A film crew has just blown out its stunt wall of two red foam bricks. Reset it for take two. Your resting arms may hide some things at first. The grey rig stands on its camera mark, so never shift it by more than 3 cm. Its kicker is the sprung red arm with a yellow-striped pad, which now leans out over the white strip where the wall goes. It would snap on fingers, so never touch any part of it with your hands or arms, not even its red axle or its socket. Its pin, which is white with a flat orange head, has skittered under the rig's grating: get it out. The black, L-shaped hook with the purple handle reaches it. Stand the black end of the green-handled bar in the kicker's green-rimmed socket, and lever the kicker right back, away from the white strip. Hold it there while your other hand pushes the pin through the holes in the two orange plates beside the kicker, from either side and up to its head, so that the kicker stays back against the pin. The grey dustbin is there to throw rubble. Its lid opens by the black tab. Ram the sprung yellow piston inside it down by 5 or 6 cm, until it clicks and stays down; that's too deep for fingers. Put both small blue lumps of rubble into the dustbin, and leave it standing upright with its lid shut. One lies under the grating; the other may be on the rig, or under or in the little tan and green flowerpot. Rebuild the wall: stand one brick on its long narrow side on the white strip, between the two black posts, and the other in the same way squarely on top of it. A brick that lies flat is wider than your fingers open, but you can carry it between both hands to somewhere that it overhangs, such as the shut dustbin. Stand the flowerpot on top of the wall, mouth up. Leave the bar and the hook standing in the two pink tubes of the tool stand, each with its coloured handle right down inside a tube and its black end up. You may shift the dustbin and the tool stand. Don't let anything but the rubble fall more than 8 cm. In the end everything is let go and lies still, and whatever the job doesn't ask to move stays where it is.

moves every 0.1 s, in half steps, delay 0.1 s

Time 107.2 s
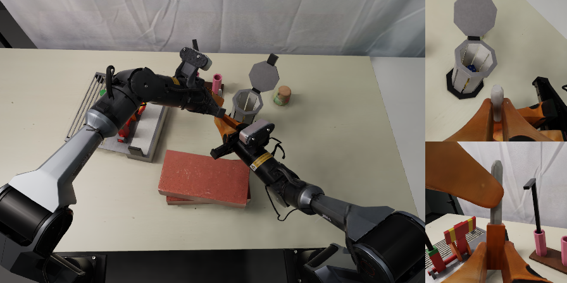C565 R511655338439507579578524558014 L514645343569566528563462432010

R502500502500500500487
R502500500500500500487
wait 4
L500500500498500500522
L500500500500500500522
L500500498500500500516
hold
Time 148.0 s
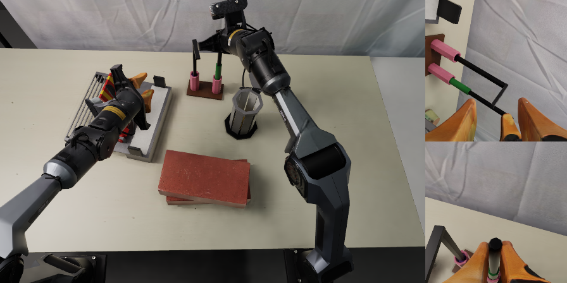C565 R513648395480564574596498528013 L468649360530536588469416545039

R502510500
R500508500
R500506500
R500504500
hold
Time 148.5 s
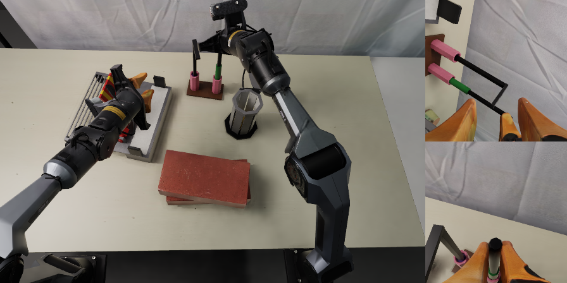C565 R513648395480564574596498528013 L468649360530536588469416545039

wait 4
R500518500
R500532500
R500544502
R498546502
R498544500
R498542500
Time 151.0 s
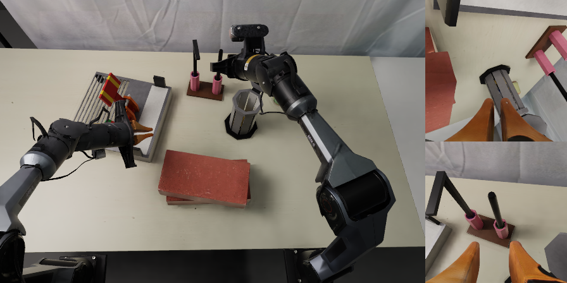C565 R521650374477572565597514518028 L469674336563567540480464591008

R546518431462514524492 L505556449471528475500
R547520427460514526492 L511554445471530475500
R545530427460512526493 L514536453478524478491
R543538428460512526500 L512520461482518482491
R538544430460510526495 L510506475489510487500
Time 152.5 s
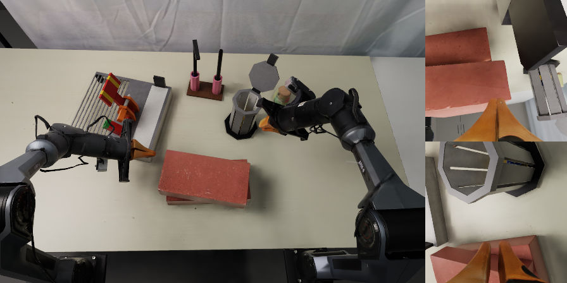C565 R541669339453586522580551470009 L471685326580559512496486599000

R505540443478508522500
R500540440478508522500
R498538436478510522500
R496538436478510522500
R495532442480508520500
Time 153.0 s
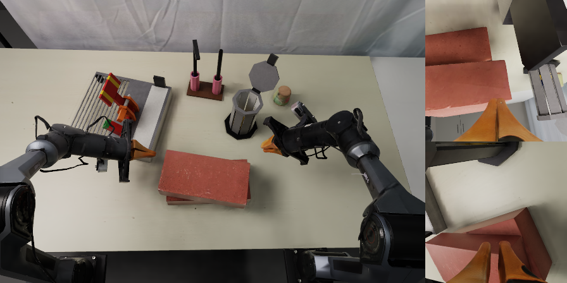C565 R543678327444582513571555455009 L471685325580559512496486599000

R491524451484508518500
R492518459487506515500
R491514467491504513500
R493510473493504513500
R494506478495502511500
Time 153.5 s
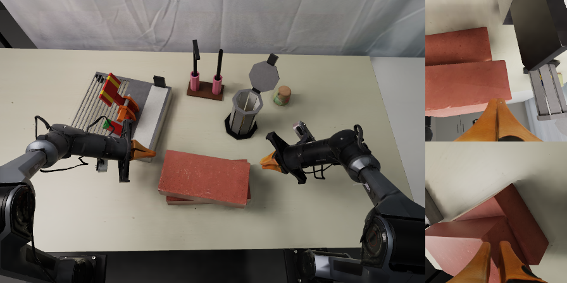C565 R543683318439579509563555446009 L471685325580559512496486599000

R492504483495502509491
R492504483495502509491
R492504483495502509500
R492504481495502509500
R495502484495502509500
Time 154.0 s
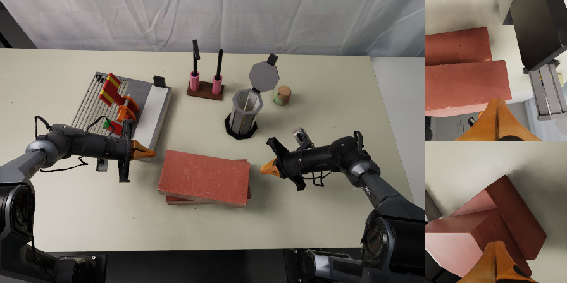C565 R542685315437577507561555443000 L471685325580559512496486599000

R495500490497502508500
R493498495499500506500
R493496495
R493496495
R493496495
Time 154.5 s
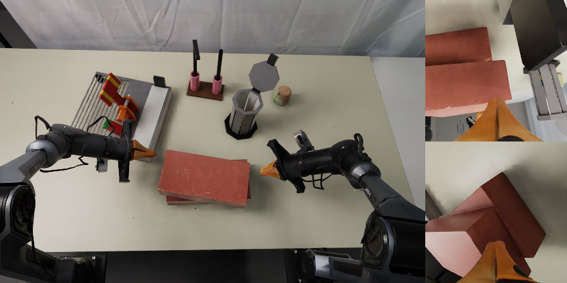C565 R543686314436576508559556442000 L471685325580559512496486599000

R493498495
R496498496
hold
hold
hold
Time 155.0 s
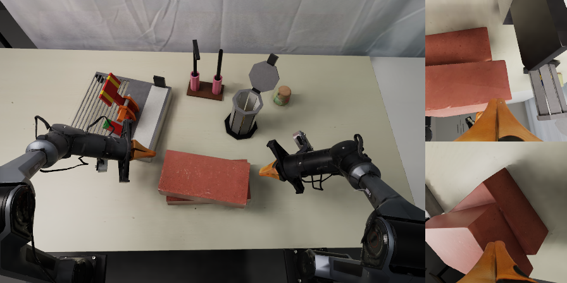C565 R542685313434575507558557442000 L471685325580559512496486599000

hold
R492514499 L508514499
R486526497500502500500 L518528498
R480536498500504500500 L524538498
R478544500 L528544497
R476536504 L528534497
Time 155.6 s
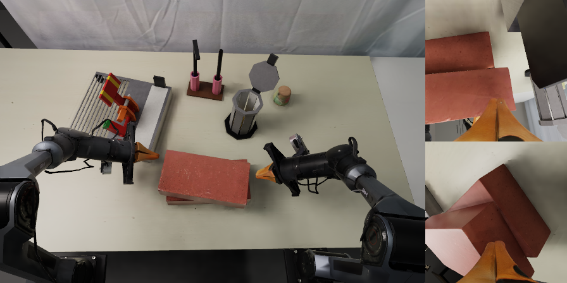C565 R540687312433574507557557441000 L472689325580559512495486599000

R476526506 L528524497
R479516508 L528512497
R479512508 L530508497
R486508505 L520504496
R492508503 L512504495
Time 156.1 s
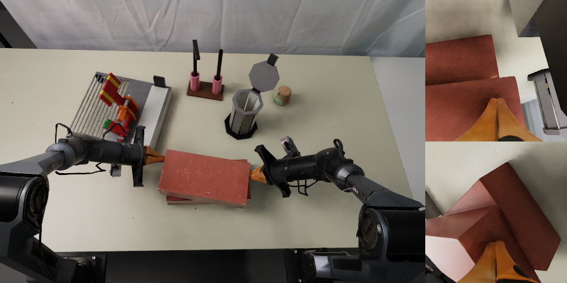C565 R535692313433574508557558441000 L478693325579560513495485599000

R494494505506500497500 L511490493506508499500
R496480504512496497500 L512476495512512501500
R497468506520490494500 L512464495520516500500
R495460507524486494500 L512454497526520502500
R496458504527484493500 L514450497530522501500
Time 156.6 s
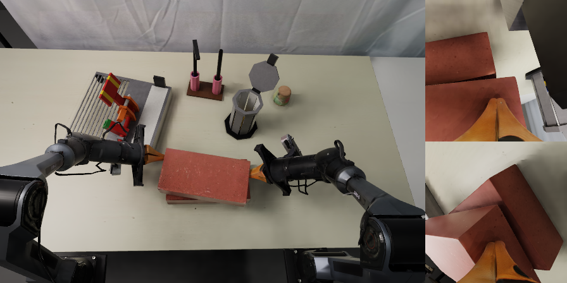C565 R535689313435575512559560446000 L478691326579560515497480598000

R496456504531482493500 L514446495532524501500
R494458503533480493500 L513448493534524501500
R494460503533478491500 L513450491536526501500
R494464501535478489500 L511456491538526502500
R496468500537478488500 L511458489540526502500
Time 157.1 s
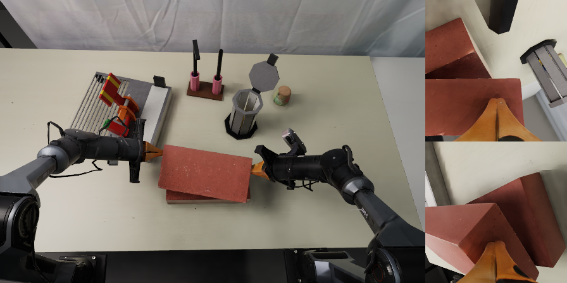C565 R535681313436574520566566466000 L478683327579558519508459591000

R496470500539478488500 L511460487540528502500
R496474496537478488500 L510464483540528502500
R493476495537478486500 L508466481540526502500
R493476495539478486500 L508468481540526502500
R493478493541478486500 L508468481540524502500
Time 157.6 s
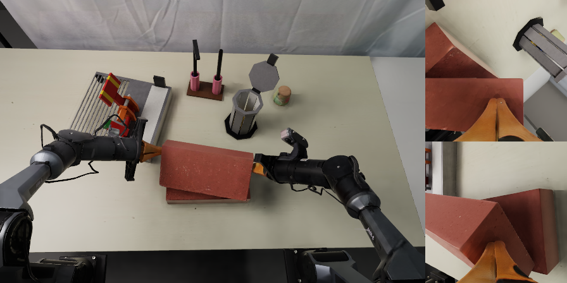C565 R534676312438573529575566493000 L478678326579556523524437574000

R495480490541478486500 L510468479540524502500
R495482490539480486500 L510470479542524502500
R493482493539482486500 L508472481542524502500
R493484493539482486500 L506476481542524502500
R493484493539482486500 L508476481543522504500
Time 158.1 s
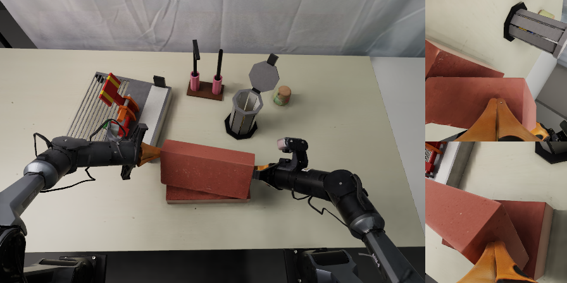C565 R534674310440570539580556521000 L478674323580553526536421550000

R493486491539482486500 L508478479541522504500
R493488491537482484500 L508480479541522504500
R493490491535482485500 L508484479540522502500
R491492491535482485500 L508486479538520502500
R491494491533484487500 L508486481538520502500
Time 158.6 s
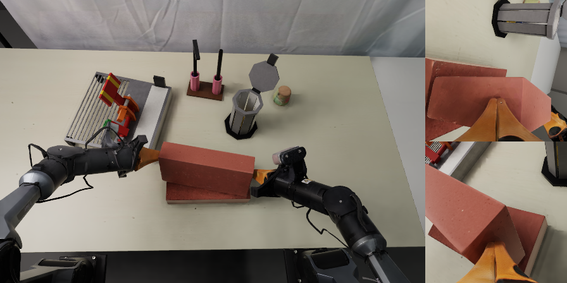C565 R534673307442566548581540543000 L478673320581550530545414522000

R493494493533484487500 L510484481536520503500
R493494493531486487500 L510486481534518503500
R493496495529486487500 L510488481532518503500
R493496495525488490500 L510490481530516503500
R491496495525488490500 L510490483528516501500
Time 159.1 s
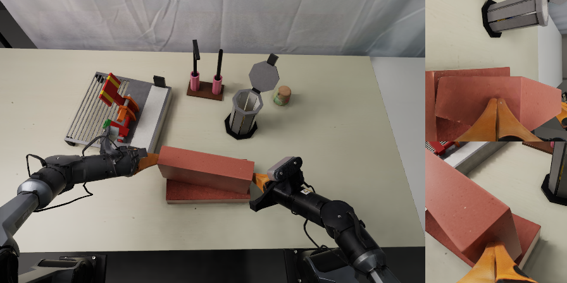C565 R534674305443561555579522557000 L477673317582548533551414499000

R492494497518492494500 L511488487520512500500
R494492499510494497500 L511486489512510497500
R494490501 L513486489506508495500
R494492501 L513486489504508496500
R494492501 L513486489504506496500
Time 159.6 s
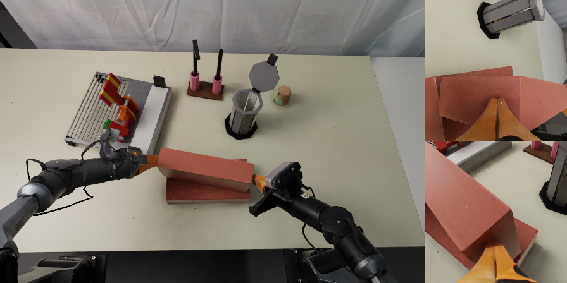C565 R534675305444559558578514561000 L477674317582547535553416489000

R494492501 L513486489504506496500
R494492499 L511486491502506496500
R494492501 L511490491502506496500
R494492501 L511492491500506496500
R494494501 L509492491500506496500
R494494499 L509492493500506496500
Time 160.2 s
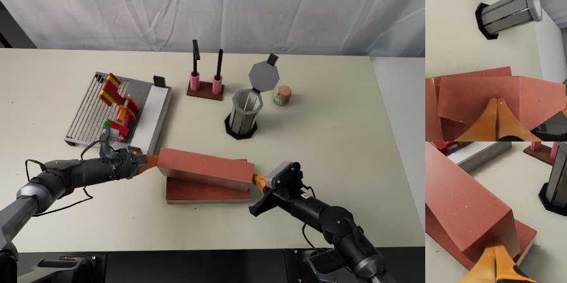C565 R534675305444559559578513561000 L477673317582546535552416488000

R494494499 L509494493
R492494497 L507494493
R492494497 L507494493
R492494497 L507494493
R492494497 L507496493
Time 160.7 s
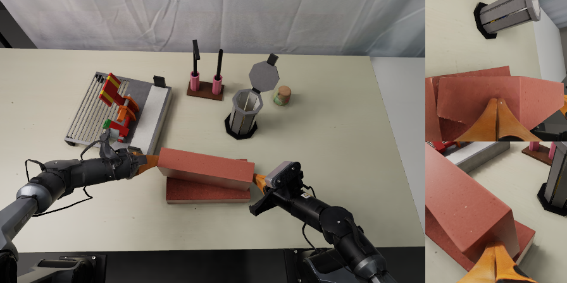C565 R535675305445559559578513561000 L477673316582545535552415488000

R492494497 L507496493
R492494497 L507496493
R492494497 L508496495
R492494497 L508496495
R492494497 L507496493
R492496497 L508496495
R492500499496496502500 L508500497498504498500
R492506503492496503500 L508506501494504499500
R492508505490496505500 L508512503490504499500
R490512505488496505500 L509516507486504499500
R490510501490496505500 L508514503490504501500
R490504497494496503500 L508510499494504501500
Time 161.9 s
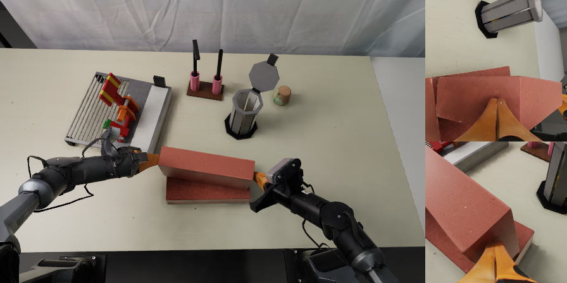C565 R535676307444560558579515560000 L478674318583546533551414491000

R497500494496494502500 L500506496496504500500
R503500492496494502500 L492506499496504502500
R511500489496494502500 L482506500
R519502488 L471508507
R527506489 L459510514
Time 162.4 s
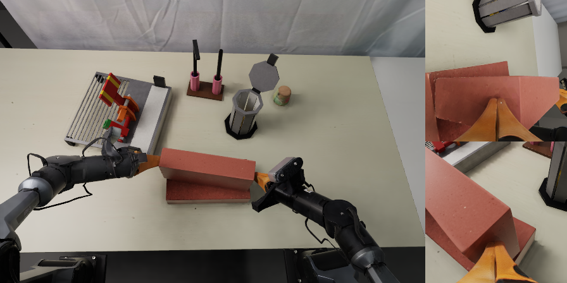C565 R536676306442560555577519560000 L478673316585545529549413490000

R535506493 L452512519498496504500
R528508495 L456494520499494506514
R518510496 L464474520501494508509
R512510497 L470460521505494512509
R510510499 L470454521509494513500
